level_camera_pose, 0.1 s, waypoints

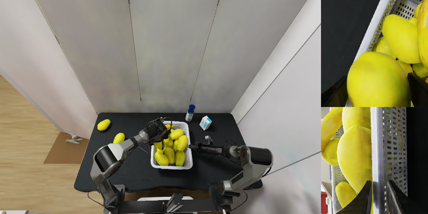R 227 873 391, -77 52 36, 55 83 -2, 14. L 0 780 390, -3 98 19, 90 -5 43, 68. Camera 977, 2 76 64, 100 -3 0
R557718348423552536555583498014 L500695348497598519590495543068

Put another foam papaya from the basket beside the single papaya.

R557719348423553536556583497005 L501694348499598521591492541045
